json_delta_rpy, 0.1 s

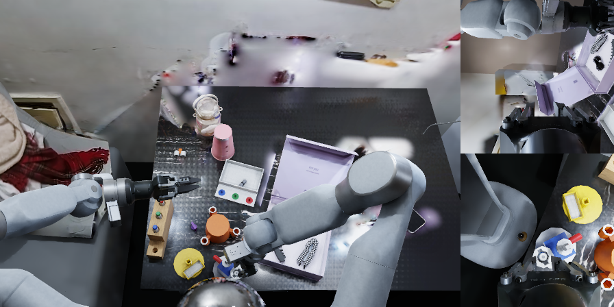R 257 -34 91, -9 20 -98, 91 43 0, 25. L 434 89 338, 24 -95 -19, -10 16 -98, 34. Camera -31 -5 1344, 49 0 -87, 3 -100 1

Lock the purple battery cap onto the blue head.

{"right": {"grip": 0.25}, "left": {"grip": 0.34}}
